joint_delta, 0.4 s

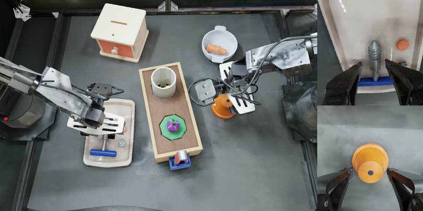R joints -5 -4 39 0 53 -18, 18 -185 58, 0 2 -100, 97 26 1, 58. L joints -15 1 40 0 50 -100, -83 197 28, 0 2 -100, -10 -99 -2, 38. Camera -249 1 696, 37 4 -93, 2 -100 -4

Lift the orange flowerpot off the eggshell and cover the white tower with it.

R495509499499502504501 L493451463499574503501
